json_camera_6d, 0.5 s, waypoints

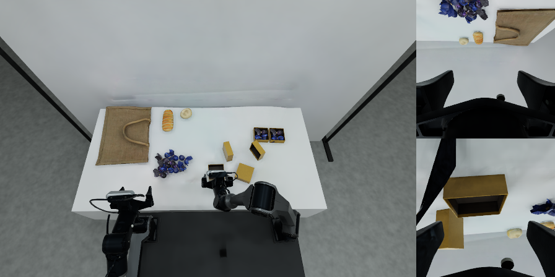R 38 193 1103, -11 -34 94, -99 1 -11, 100. L -281 202 849, -3 -51 86, -100 4 -1, 100. Camera 1141, 0 -48 -88
{"right": {"position": [0.038, 0.193, 1.103], "rotation": [-0.024, 0.942, 0.335, -0.994, 0.013, -0.108], "gripper": 0.100}, "left": {"position": [-0.281, 0.202, 0.849], "rotation": [0.030, 0.858, 0.513, -0.999, 0.041, -0.011], "gripper": 0.100}}

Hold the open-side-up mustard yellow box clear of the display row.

{"right": {"position": [0.049, 0.206, 1.117], "rotation": [0.031, 0.930, 0.366, -0.999, 0.036, -0.007], "gripper": 0.100}, "left": {"position": [-0.281, 0.202, 0.849], "rotation": [0.030, 0.858, 0.513, -0.999, 0.041, -0.011], "gripper": 0.100}}
